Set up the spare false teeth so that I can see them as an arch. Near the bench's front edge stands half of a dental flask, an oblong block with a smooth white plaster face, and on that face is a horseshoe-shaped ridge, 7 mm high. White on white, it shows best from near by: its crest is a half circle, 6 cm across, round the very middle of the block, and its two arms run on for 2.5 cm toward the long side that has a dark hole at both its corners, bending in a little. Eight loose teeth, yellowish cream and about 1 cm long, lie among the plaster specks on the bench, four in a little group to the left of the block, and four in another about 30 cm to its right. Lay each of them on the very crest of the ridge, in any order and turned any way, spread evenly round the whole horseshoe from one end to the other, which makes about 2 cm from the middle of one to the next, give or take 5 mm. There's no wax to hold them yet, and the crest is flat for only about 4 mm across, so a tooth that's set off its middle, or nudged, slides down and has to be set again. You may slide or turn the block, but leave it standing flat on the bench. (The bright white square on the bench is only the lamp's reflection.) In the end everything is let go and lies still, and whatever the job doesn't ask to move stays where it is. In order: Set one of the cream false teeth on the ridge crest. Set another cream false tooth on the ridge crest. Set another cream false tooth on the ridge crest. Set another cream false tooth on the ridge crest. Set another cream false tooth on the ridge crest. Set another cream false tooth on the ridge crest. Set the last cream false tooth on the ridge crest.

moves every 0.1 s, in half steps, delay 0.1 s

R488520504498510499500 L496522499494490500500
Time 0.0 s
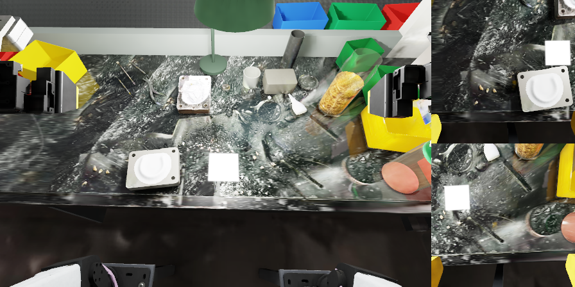C561 R576568303502589546600501494094 L428567307502589546600498499094

R476542506497520501500 L494544500487480500500
R462564509496528500500 L490568498483472500500
R460564509500536500500 L488576498481468499500
R470550512505538498500 L487566500485468499500
R473548515507540498460 L487564501487468500460
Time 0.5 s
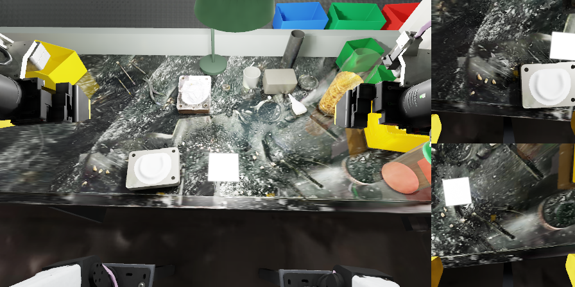C561 R568581304505592538599501484094 L427579306498593536599498512094

R474550518507540498460 L486568503488468498460
R470558518507540498460 L487578501486468497460
R468562518505540498470 L484580503486468497470
R467564520505540498479 L486580503486468497480
R466568522505540498494 L486580503486468497494
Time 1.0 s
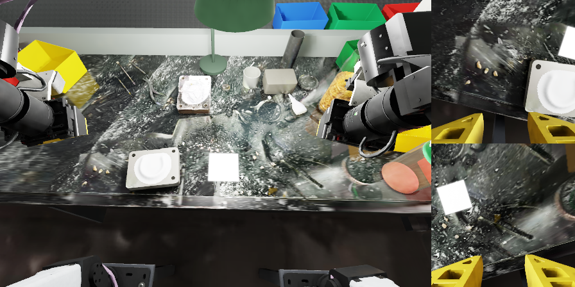C561 R560593306512592536595500468029 L426593306494596526596498527029

R466574522503540499500 L487580501486468497500
R465574519503540499500 L485580501486468497500
R465572519504540500500 L485580501487468495500
R466574517504540500500 L485580499487468495500
R466574517503540499500 L485582499485468494500
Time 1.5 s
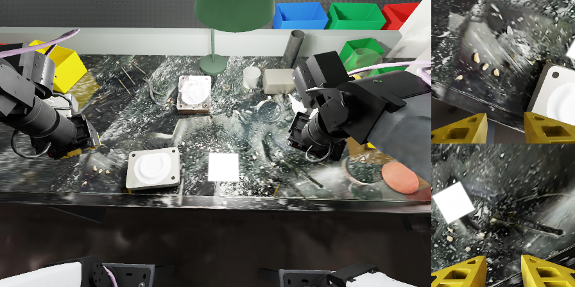C561 R551608308518593531587499451026 L424609306493599516590499543026

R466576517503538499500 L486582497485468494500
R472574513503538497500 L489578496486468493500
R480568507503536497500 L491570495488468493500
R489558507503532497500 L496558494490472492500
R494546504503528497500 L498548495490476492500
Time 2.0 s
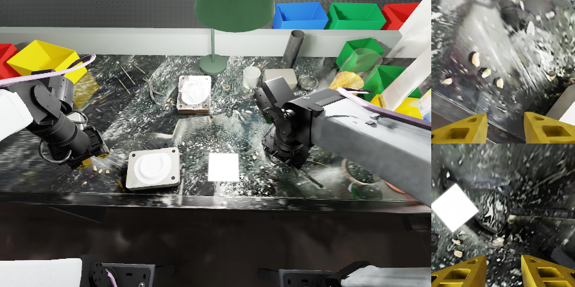C561 R543624311522594526576500435026 L422624307495600507581500558026

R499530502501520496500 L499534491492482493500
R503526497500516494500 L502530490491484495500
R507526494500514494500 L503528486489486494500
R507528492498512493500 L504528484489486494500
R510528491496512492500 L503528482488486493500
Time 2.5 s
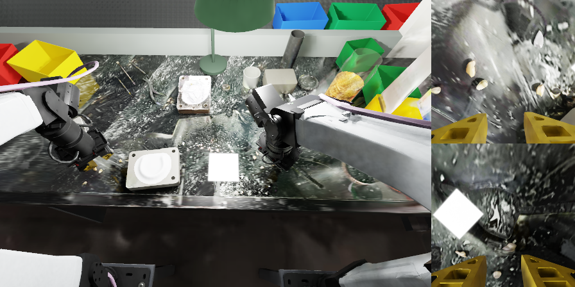C561 R542629312523594525568502427026 L421629308497600505576499565026

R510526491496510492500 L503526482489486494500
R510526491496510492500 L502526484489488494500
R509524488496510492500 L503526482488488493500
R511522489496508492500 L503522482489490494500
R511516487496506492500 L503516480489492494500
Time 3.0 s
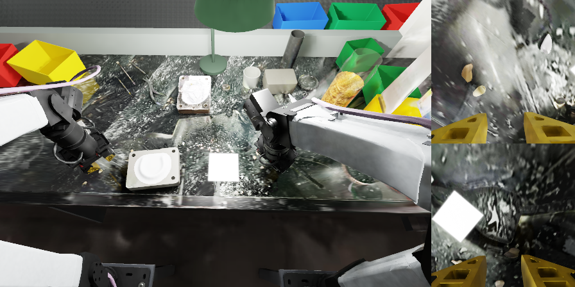C561 R541633313524594523564503423026 L421633308499600502572500569026

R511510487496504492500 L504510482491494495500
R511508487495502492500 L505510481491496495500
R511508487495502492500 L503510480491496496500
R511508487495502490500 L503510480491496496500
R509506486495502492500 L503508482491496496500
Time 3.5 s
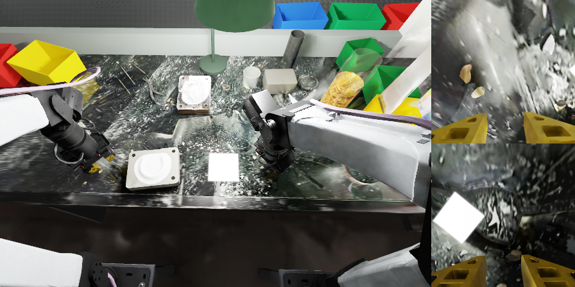C561 R542634313524594523563503422026 L421634308500600502571499570026

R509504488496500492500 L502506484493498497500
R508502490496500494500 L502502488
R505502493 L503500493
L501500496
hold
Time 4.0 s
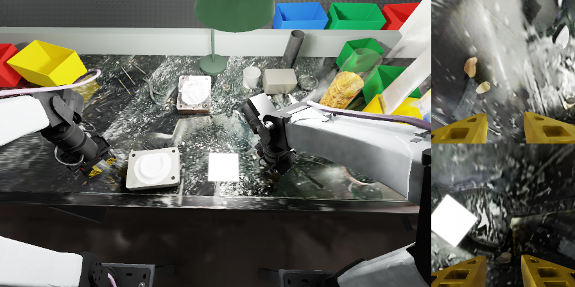C561 R543635311528594521563499422026 L422635306501600499570500571026

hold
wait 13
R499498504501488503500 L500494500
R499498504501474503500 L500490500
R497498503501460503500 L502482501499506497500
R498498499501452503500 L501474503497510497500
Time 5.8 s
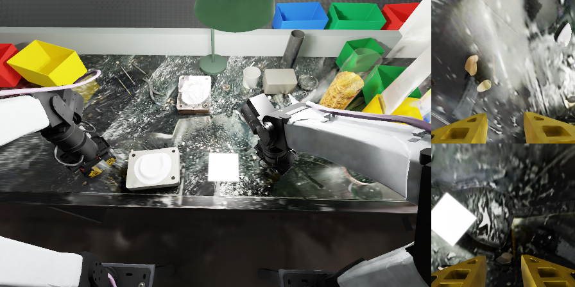C561 R543635312528594522567498426026 L422635305501600498570501571026

R497492501502446505500 L508468514498514495500
R493488506504444506500 L514468526498516495500
R495490507504442506500 L521476529496518494500
R493490508504440506500 L526484529494518493500
R491492507504440506500 L528488528494518493500
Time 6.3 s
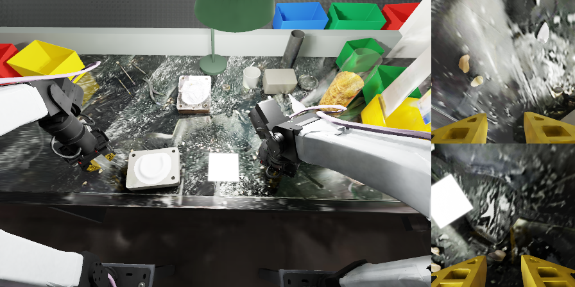C561 R543636310521594527586496449026 L423631308503600495575501566026

R490490509504440506500 L528488528494516493500
R488490508506440507500 L527490530493516495500
R489490507506438507500 L527490530493516495500
R489490507505438508500 L527490530494518493500
R488488508505438508500 L526492527494518493500
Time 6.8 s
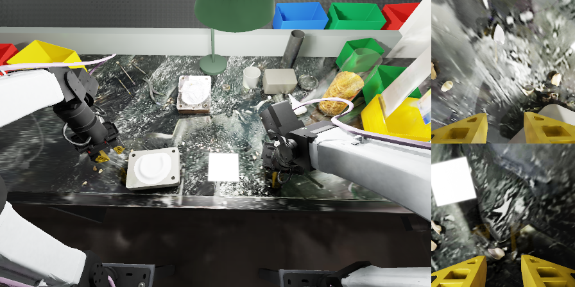C561 R543636310509595531599496484026 L429631314505599489582502558026

R486488508505438508500 L526492527494516493500
R485488505508438507500 L526496527493516495500
R485490505508438507500 L527498525493516495500
R485488505507442509500 L526502522493516495500
R487488506507452509500 L520500516495512496500
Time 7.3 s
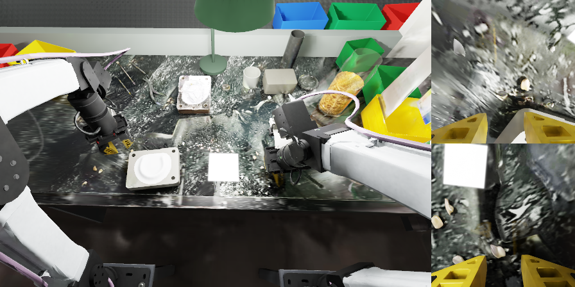C561 R543636310498595531599498513026 L433632319507599485586502551026

R485488505507456509500 L515502512495512496500
R485488505508458507500 L509504510495512496500
R487486506507458509500 L508506512495512496500
R488488504507468509500 L509504510497510497500
R490486505507466509500 L508504507497510497500
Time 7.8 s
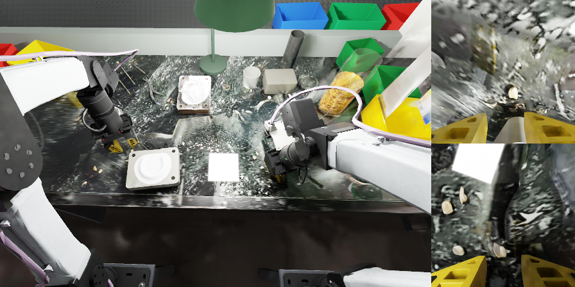C561 R542636310490595529593498537026 L435635321507598481589502545026

R488488504507464509500 L507506505497512497500
R488488504507468509500 L504504506497510497500
R488488504507478509500 L504502506499508497500
R488488504505484508500 L504496506
R490488505505490508500 L504492508
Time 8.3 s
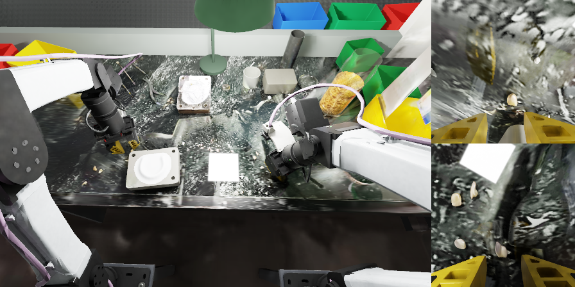C561 R542636310486595528587499549026 L435636320507597479591502542026

R492488505505492508500 L505492508
R492488505505494508500 L505492508
R492488505506496507500 L504494506
R493488506504498506500
R496490505505498504500
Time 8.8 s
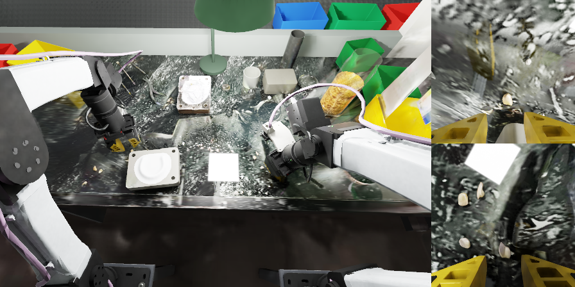C561 R541636310483595527586501552026 L436635322508598480592501540026

R498494506
R499496504
hold
hold
hold
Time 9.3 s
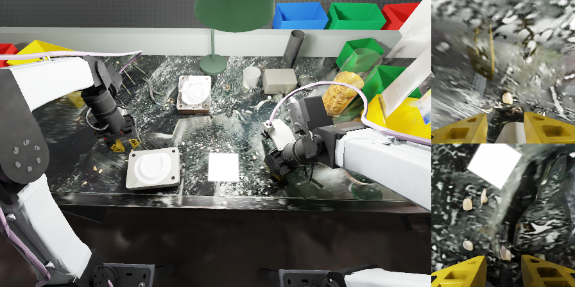C561 R541635311481594529585501552026 L436635321508598479592501540026

hold
L500510500
L503516499
L503522499
L503520499
L503524497
L502526494
L503530493
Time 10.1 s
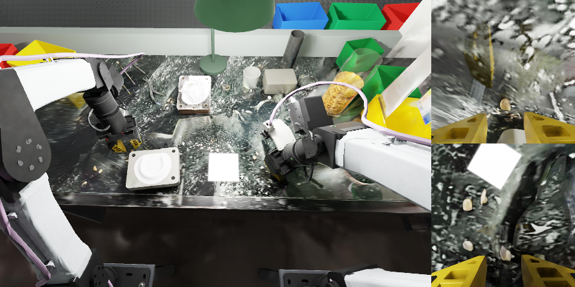C561 R541635311481594529585501552026 L436637322508598480592501540026

L503530493
L501522496
L501516498
L501512498
L501510496
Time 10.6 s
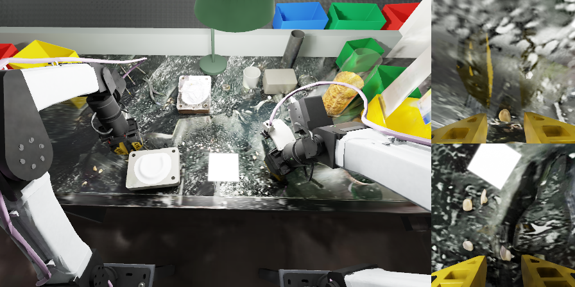C561 R541635311481594529585501552026 L436640321508598479592501539026

L501510496
L500510496
L500508496
L501506498
hold
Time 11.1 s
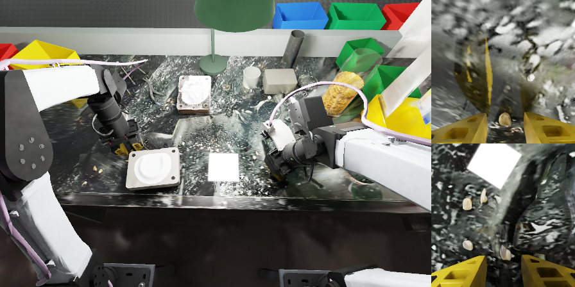C561 R541635311481594529585501552026 L436641321508598479592501539026

hold
hold
L500502500500498500480
L500502500500498500480
L498502499500498500491
hold
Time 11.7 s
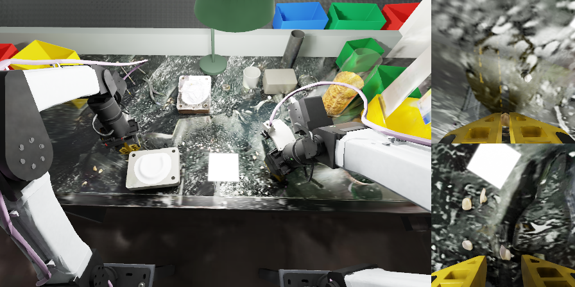C561 R541635311481594529585501552026 L437641321509598480592500540005

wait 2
L499482497500502500500
L499464497500504500500
L501432496500514500500
L502400494500522500500
L517374477504530501500
L533362452504534501500
L541392430502532501500
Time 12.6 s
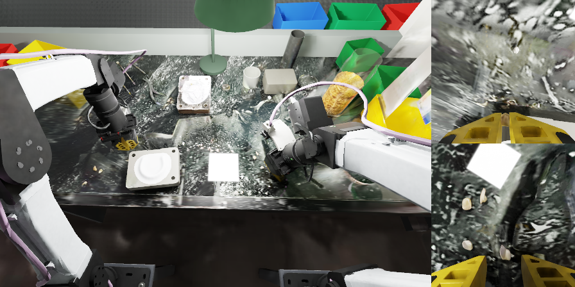C561 R541635311481594529585501552026 L438632320507597478594500533005

L537432429500528500500
L528470431497522501500
L521486444497518501500
L513482466502512501500
L508484484506512500500
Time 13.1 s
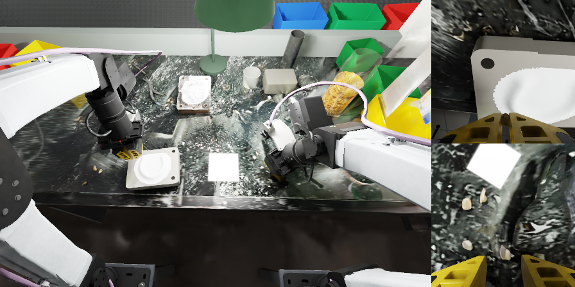C561 R541635311481594529585501552026 L446624308504597474598501519005

L504488495511510500500
L503494497509512499500
L503494499509512499500
L504492501511512500500
L504494500511512500500
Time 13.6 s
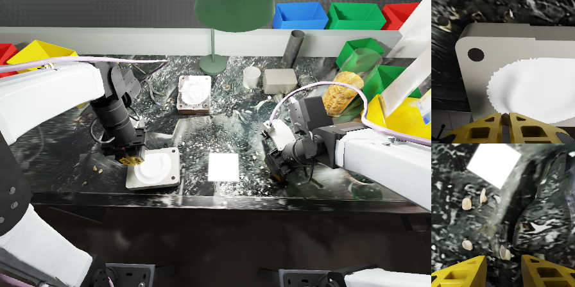C561 R541635311481594529585501552026 L448627305503596474599501515005

L504494500511512500500
L500486504511508500500
L499480508511506500500
L499476508511506500500
L497476507509506499500
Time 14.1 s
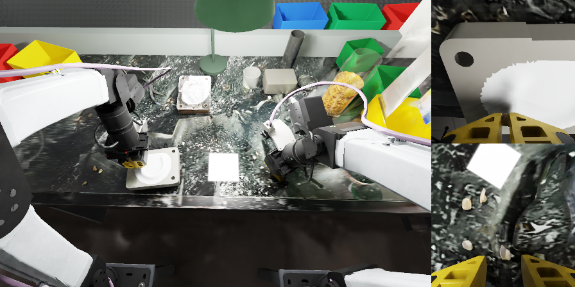C561 R541635311481594529585501552026 L448629304503597474599501512005

L498476506509506499500
L498480506506504500500
L499486504
L499492502
L500494500
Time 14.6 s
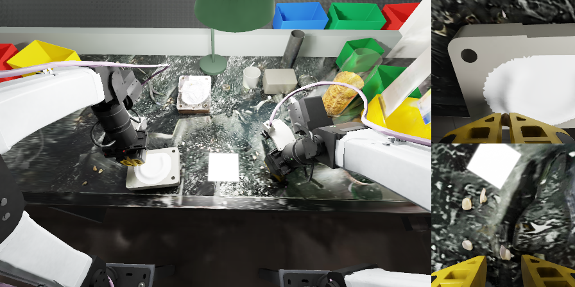C561 R541635311481594529585501552026 L448627305502597478599500510005

L502496501
hold
hold
hold
hold
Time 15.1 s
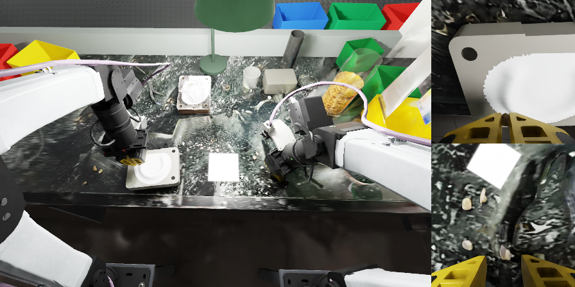C561 R541635311481594529585501552026 L448626305502597477600500510005

hold
R502510501 L500506500
R502516501 L502510501
R499522502 L503514499
R500518506 L503514499
R499518508 L503518499
R500524506 L503522499
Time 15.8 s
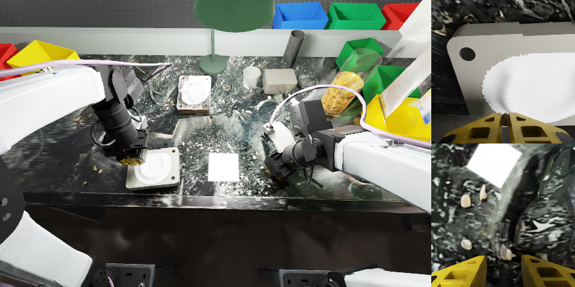C561 R541636310481594530585501552026 L449626305502597478600500509005

R500530504 L503524497
R501532503 L502526494
R500524504 L502524494
R500516506 L500522494
R500514504 L500520496
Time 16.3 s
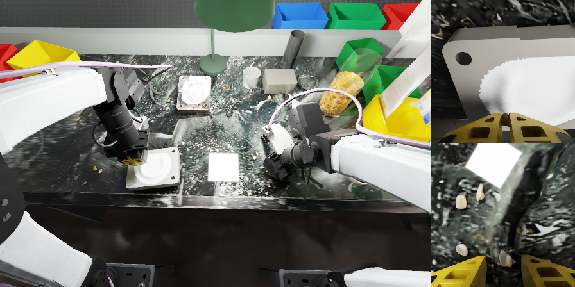C561 R541639310481594530585501552026 L449627305502598479600500509005

R500514504 L500520494
R499514502 L500518494
R499514502 L500518494
R500512500 L500516496
R500506500 L501512498
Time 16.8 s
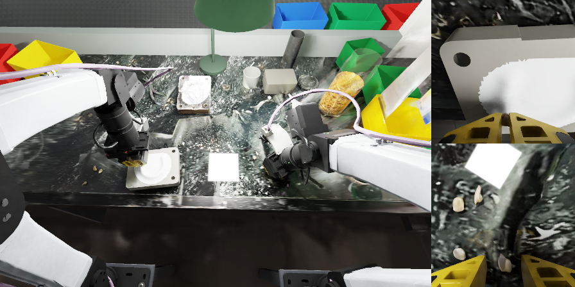C561 R541640311481594529585501552026 L449628305502598478600500509005

L500508500
L501506498
hold
hold
hold
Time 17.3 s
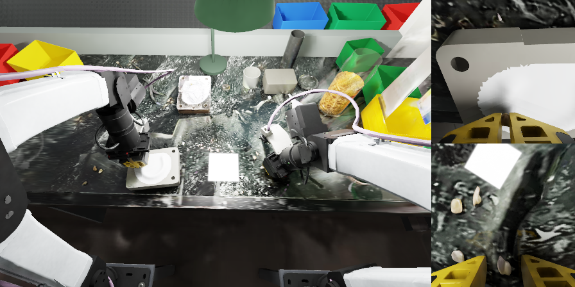C561 R541640311481594530585501552026 L449630305502597478599501510005

hold
R500500500500502500479 L500500500500500500521
R500500500500502500479 L500500500500500500521
R500500500500502500491 L500500500500500500513
hold
hold
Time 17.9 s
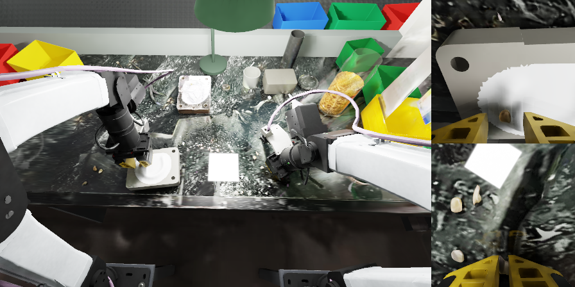C561 R541640311481594529585501552006 L449630305502597478599501510025

hold
R500480500500498500500 L500486500502498501500
R500460500500496500500 L501472503502496501500
R484434498500484500500 L499454504504484500500
R465408497503476499500 L497438507508476501500
R437412498504470501500 L483440511511472500500
